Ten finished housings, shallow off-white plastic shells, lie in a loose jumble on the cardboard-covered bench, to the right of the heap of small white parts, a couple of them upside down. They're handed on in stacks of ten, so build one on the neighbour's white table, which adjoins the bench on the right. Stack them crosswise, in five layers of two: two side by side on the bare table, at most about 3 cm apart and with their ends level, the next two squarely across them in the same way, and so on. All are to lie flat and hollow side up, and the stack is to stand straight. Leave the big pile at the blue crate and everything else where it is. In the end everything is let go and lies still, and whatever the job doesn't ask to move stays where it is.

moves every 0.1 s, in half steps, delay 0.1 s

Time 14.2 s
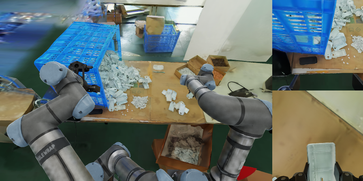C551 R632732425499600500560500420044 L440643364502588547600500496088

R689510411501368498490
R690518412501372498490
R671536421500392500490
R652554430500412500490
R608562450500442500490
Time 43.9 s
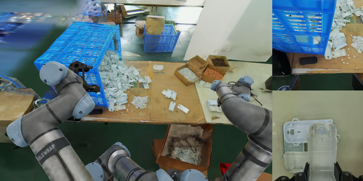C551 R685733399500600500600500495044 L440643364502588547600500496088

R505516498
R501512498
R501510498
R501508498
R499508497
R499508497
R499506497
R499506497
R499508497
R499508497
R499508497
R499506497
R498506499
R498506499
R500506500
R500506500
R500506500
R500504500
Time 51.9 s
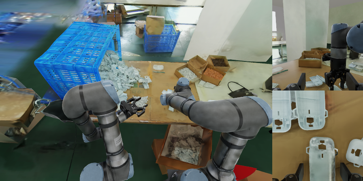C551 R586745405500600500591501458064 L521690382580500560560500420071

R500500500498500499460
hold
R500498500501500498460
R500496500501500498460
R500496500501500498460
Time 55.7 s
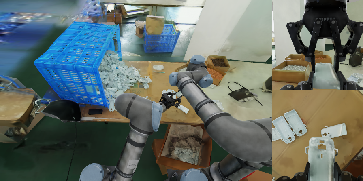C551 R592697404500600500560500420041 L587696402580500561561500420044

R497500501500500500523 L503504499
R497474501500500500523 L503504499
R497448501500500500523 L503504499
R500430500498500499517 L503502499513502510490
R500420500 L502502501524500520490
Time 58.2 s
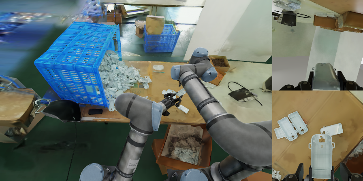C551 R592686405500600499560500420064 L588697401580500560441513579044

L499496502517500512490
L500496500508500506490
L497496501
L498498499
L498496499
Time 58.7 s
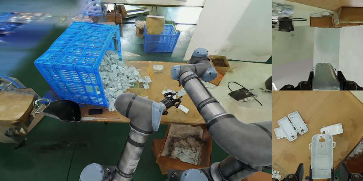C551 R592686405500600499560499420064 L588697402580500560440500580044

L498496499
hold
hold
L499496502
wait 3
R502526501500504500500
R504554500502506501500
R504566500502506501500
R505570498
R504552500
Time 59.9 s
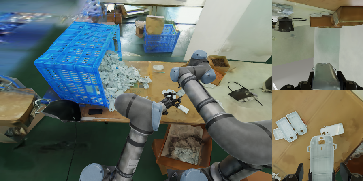C551 R592691405500600500559500419064 L588696402580500560440500580044

R503534499
R503520499
R503510499
R500506500500502500460
R500504500500502500460
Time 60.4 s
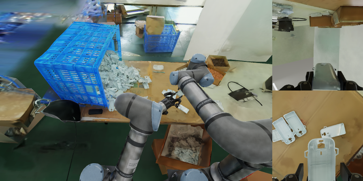C551 R592696404500600500558500419064 L588696402580500560440500580044

R500502500500500500460
hold
R500502500500500500460
R500502500498500499460
R500502500498500499460
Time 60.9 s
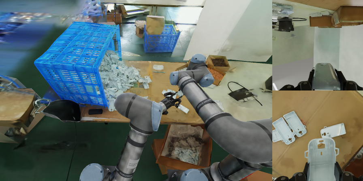C551 R592696404500600500558500418044 L588696402580500560440500580044

R500502500498500499460 L498500499500498500527
L498500499500498500527
R518502513 L472500479500498500527
R537500525 L446500458500500500527
R584510537503496499490 L410498438500500500526
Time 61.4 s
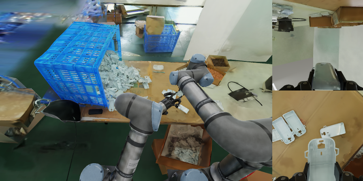C551 R593696405500600499558499418044 L587697401580500560440500580052

R625520543502492501490 L380498425500500500510
R658536533503478499490 L357494423
R683548522503464499490 L342490427
R692558507503450499490 L332486436
R697566496503438499490 L325484446
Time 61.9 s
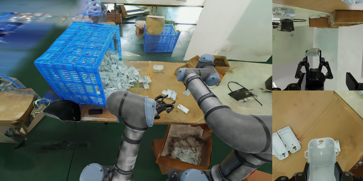C551 R611700410500600500564500423044 L569696391580500560440500580070

R700570489503428499490 L321482455
R700572484503422499490 L320480461
R701574482503420499490 L320480468
R701576480503420499490 L319480469
R694586482503424499490 L335480472
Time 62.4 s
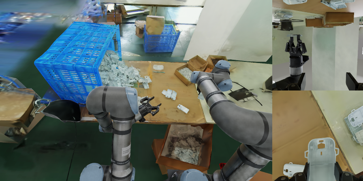C551 R637709409500600501585500448044 L545693385580500561439499580070

R685598482503428499490 L351482475
R654612483503440499490 L394488481
R624622487503450499490 L431492487
R583612491503466499490 L462496492
R553598495503480499490 L482498496
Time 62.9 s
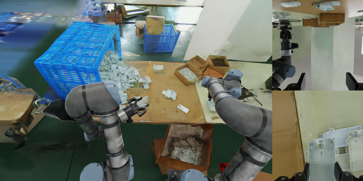C551 R665725406500600502599500484044 L522691382580500561439499580070

R528568497503490499490 L492500499
R514544498
R507524499
R503512499
R503506499
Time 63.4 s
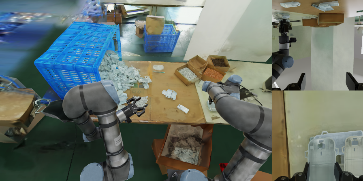C551 R670735406501600503600500491044 L521691382580500561439499580070

hold
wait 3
R498508499
R498516499
R498520499
R500520500
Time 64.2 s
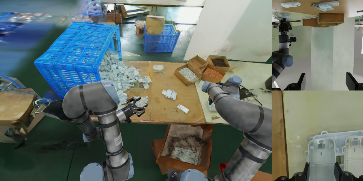C551 R671736405501600503600500491044 L521691382580500560440499580070

R499514502
R499508502
R499504502500500500514
R500500500500500500509
R498474499500500500509
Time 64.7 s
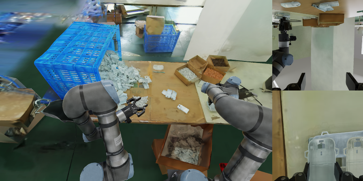C551 R671739405501600503600500491044 L521691382580500560440500580070

R498446499500500500509
R468404494500482500516
R437366494500464500511
R386376486498438499511
R343394478499418497511
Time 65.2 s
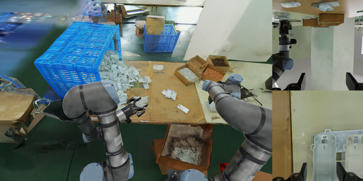C551 R668730405500600503600500497058 L521691382580500560440500580070

R310430470496400498500
R290458465496388498500
R280476463496386498500
R275486463496386498500
R294492467496404498500
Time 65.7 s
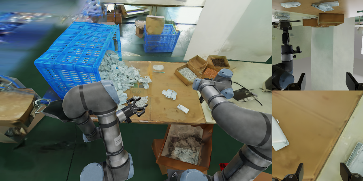C551 R640720401500600501589500546064 L521691382580500560440500580070

R314494470498422499500
R366496477498448499500
R412496485500468500500
R451496491500482500500
R476496496501490498500
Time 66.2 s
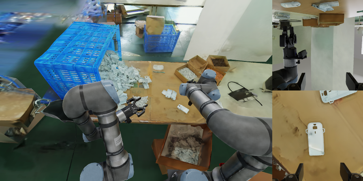C551 R616719397500600500567500574064 L521691382580500560440500580070

R490496498
R496496500
R498496499
R498496499
R498496499
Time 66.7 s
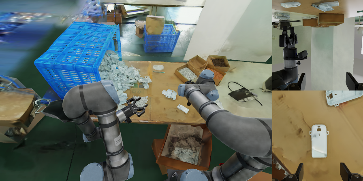C551 R613719397500600500564500577064 L521691382580500560440500580070

R500496500
R499496502
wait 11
R491538505
R480574511
R474618515
R471652516
R477646512
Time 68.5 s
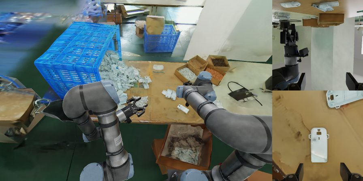C551 R611725398501600500564499577064 L521691382580500560440500580070

R486632507
R492600503
R496574500
R498548499
R499530497
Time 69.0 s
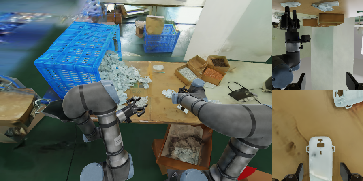C551 R609743400501600500564499577064 L521691382580500560440500580070

R499518497
R499510497
R499508497499500502460
R499506497499500502460
R499506497499500502460
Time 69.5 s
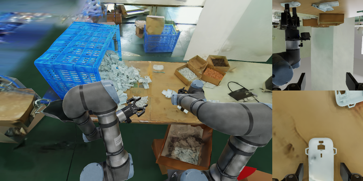C551 R609745400501600500564499577064 L521691382580500560440500580070

R501506498
R501504498500500500460
R501504498500500500462
R501504498500500500462
R501504498498500499462
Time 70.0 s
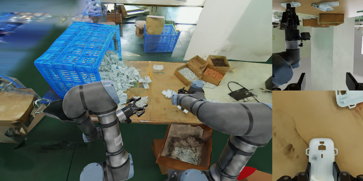C551 R609745400500600500563500577038 L521691382580500560440500580070

R501504498
R501504498
R501482498
R501458498
R496412498500522500490
R491368505500544500490
R482352507500586500490
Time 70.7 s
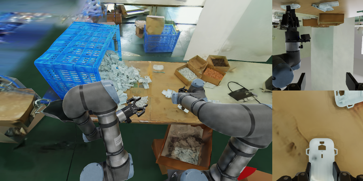C551 R609741399500600499565500576038 L521691382580500560440500580070

R474350508500618500490
R465360509500646500490 L532504501
R460372511501662498490 L564508504
R455382513501670498490 L614514509
R450388515501674498490 L655520512
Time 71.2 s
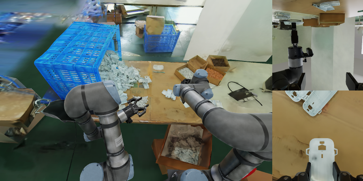C551 R605720401500600499597500526038 L524691382580500560440499580070

R442388518501676498490 L683524516
R434386521500678500490 L702526518
R434392521500658500490 L711526528
R434396521500640500490 L713526538
R447420516500602500490 L711522557
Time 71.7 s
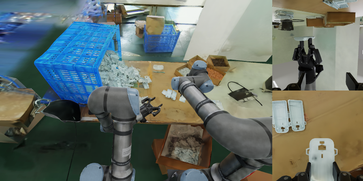C551 R598705403500600499585499447038 L550694385580500560440499580070

R462446512500566500490 L708518573
R478468505500536500490 L683512580
R488484503500518500490 L660508582
R495492502500508500490 L624506571
R497496501 L593504557
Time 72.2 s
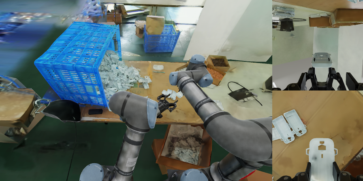C551 R592697405500600499561499421038 L578696396580500560440500580070

L560504538498500499492
L536504523498500499492
L518504513498500499460
L508504506498500499460
L504504502500500500460
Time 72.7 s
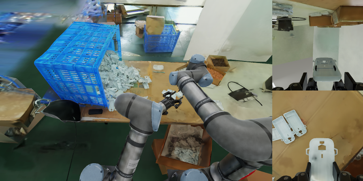C551 R592697405500600499560499420038 L587696401580500560440500580064

L502504501500500500460
L500504500500500500460
L501502498500502500460
L501502498499502502460
L501502498499502502460
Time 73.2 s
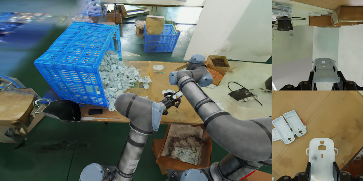C551 R592697405500600499560499420038 L588696402579499561439500579043

L501504498
hold
R498498499502500501526
R498498499502500501526
R497472501502500501526
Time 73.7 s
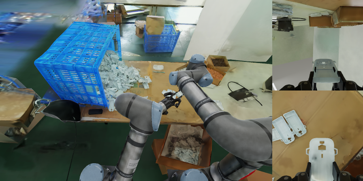C551 R592697405500600499560499420038 L588696402580500560440500580043

R497446501502500501526
R500430500500500500520 L499500497487500490490
R500420500 L499500497474500480490
R500438500 L499500497436500452490
R500456500 L499498497404500426490
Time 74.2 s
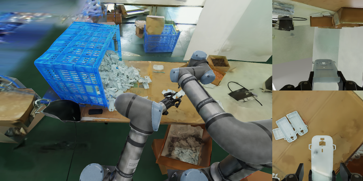C551 R592690405500600500560500420064 L588697402580500560440506580043

R500476500 L500500500374500404490
R501488498 L500500500355500389490
R501494498 L500500500343500382490
L500500500334500376490
L500502500326500370490
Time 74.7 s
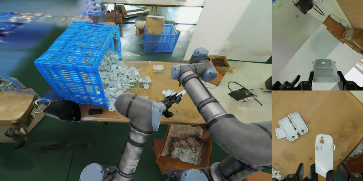C551 R592686405500600500560500420064 L588696401580500560458571556043

L500502500319500365490
L500502500311500359490
L500502500303500353490
L500502500296500348490
L500502500292500344490
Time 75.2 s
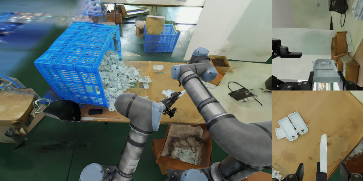C551 R592685405500600500560500420064 L588696402580500560506599492043

L500502500295500345490
L500502500298500349490
L500502500321500366490
L500502500343500382490
L500502500375500407490
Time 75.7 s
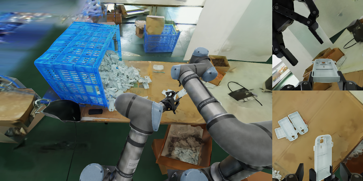C551 R592685405500600500560500420064 L588696402580500560550556434043

L500502500408500431490
L498502499439500455490
L498502499466500474490
L498502499483500488490
L500502500492500494490
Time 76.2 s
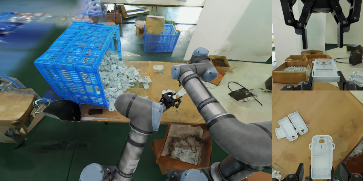C551 R592685405500600500560500420064 L588696402580500560560504420043

hold
hold
hold
R502530501500504500500
R503558499500506500500
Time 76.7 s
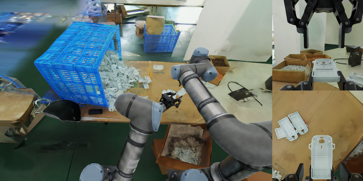C551 R592685405500600500560500420064 L588696402580500560560500420043

R503572497
R503576497
R502558496
R501538498
R501522498
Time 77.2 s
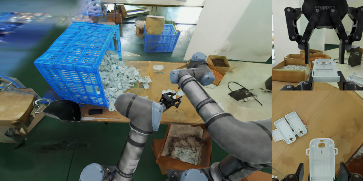C551 R592694405500600500558500419064 L588696402580500560560500420043

R500512500
R500508500500500500460
R500506500500500500460
R501504498500500500460
hold
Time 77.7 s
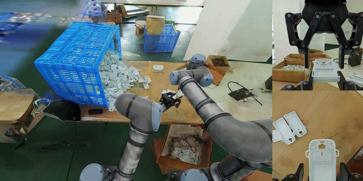C551 R592696405500600500558500419056 L588696402580500560560500420043

R501502498500500500460
R501502498500500500460
R500502500500500500460
R500502500500500500460 L499498497500500500528
L499498497500500500528
